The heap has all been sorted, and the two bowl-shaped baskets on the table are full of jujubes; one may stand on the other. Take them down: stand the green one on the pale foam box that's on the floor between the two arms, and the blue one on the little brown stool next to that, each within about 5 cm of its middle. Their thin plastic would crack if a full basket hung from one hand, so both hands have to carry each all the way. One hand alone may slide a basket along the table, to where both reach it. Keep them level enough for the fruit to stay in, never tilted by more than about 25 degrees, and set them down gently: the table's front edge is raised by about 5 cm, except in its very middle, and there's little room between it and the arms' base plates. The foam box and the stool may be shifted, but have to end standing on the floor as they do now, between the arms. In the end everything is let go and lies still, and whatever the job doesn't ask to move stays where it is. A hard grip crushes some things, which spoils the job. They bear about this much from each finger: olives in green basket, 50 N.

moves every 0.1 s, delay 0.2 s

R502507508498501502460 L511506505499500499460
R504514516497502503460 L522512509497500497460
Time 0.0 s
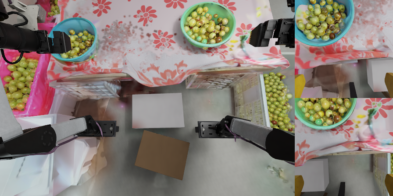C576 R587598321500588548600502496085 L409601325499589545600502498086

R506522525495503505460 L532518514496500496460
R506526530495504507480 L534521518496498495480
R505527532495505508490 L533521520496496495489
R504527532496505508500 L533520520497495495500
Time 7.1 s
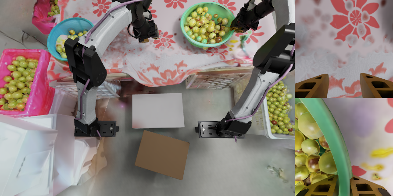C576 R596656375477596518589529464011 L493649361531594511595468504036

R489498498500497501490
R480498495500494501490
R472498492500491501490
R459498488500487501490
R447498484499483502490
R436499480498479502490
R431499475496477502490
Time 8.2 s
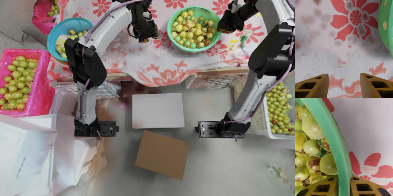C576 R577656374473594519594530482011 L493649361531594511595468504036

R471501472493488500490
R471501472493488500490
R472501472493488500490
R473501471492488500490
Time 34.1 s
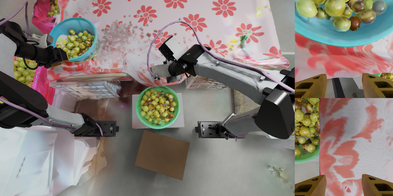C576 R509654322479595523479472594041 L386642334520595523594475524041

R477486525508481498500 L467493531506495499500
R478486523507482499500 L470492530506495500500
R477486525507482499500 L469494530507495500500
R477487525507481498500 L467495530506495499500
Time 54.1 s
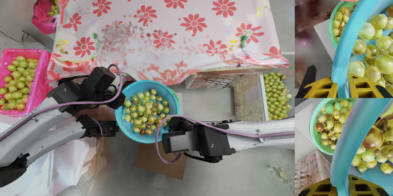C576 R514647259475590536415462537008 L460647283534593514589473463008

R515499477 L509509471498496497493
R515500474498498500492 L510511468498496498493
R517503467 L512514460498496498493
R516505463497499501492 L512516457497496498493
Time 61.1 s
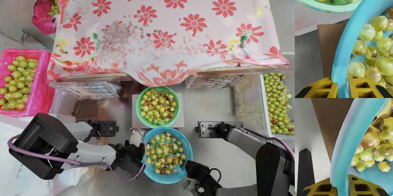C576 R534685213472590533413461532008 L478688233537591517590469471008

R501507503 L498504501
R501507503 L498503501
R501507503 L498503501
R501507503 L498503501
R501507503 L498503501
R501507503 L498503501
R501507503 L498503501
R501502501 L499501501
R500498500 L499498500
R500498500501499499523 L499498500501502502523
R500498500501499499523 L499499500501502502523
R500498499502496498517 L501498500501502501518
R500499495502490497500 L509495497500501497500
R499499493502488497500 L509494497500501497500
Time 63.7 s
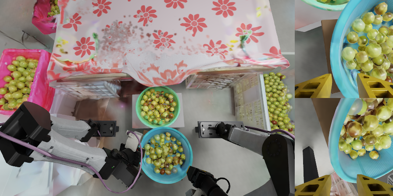C576 R535668207470590533416459536043 L475670229535593515590471468043

R517453503504496496500 L479457504504497500500
R513471507505496495500 L485475506504496500500
R509484508504496496500 L493486508504496499500
R506491507503496496500 L500491506502497497500
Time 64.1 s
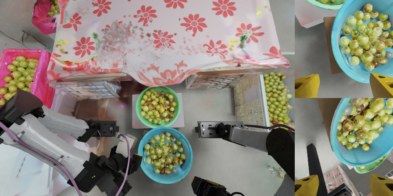C576 R539653203470589533416459535059 L469657227533593515591473468059

R505493503501496497500 L504491502501498495500
R504494500500495497500 L507491500500499494500
R503495499499495497500 L508491499499499494500
R502495498498495498500 L508491498499500494500
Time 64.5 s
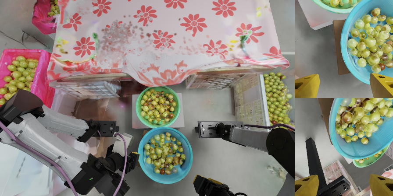C576 R540652206472589537416459535059 L467656229531593519592476469059

R501496498499496498500 L506493498499500495500
R501498498499497499500 L504496498499500497500
L503499498
L502500498
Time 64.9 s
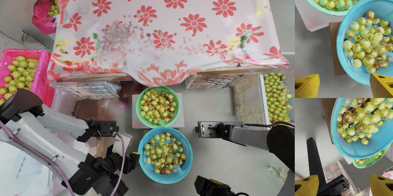C576 R540651205472590534414461533059 L468654229534592518591472469059

L501500498
hold
hold
hold
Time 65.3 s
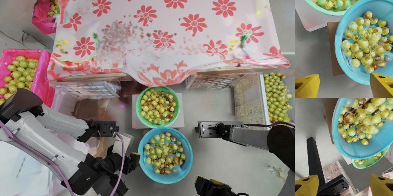C576 R540651205472590534413461532059 L469654229535592518591471470059

hold
hold
hold
hold
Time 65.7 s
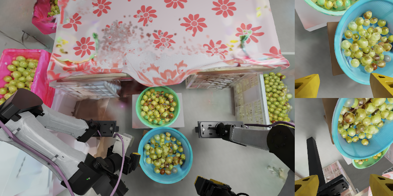C576 R540651205472590534413461532059 L469654229535592518591471470059

hold
hold
hold
hold
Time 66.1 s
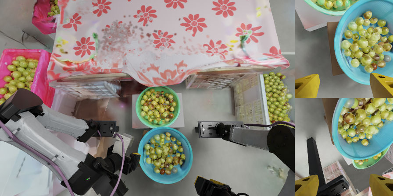C576 R540651205472590534413461532059 L469654229535592518591471470059

hold
hold
hold
hold
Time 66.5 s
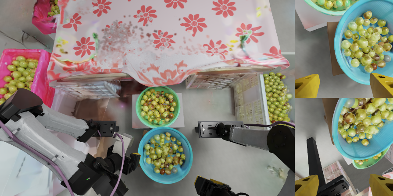C576 R540651205472590534413461532059 L469654229535592518591471470059

done
